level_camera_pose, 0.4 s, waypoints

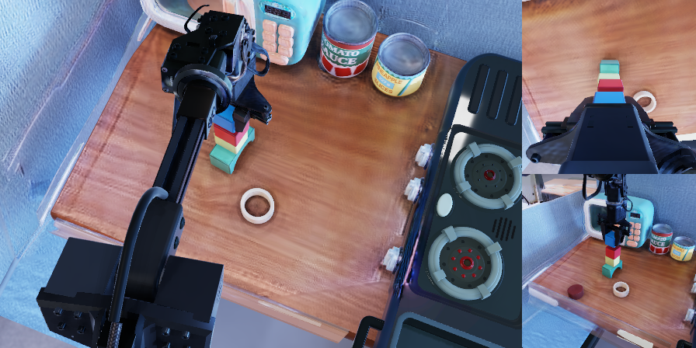R -35 665 327, 0 100 1, 86 1 -51, 30. Camera 781, 0 94 35, 100 0 0
R491666332500600501586501449030

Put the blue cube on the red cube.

R493669332500600500586500449000
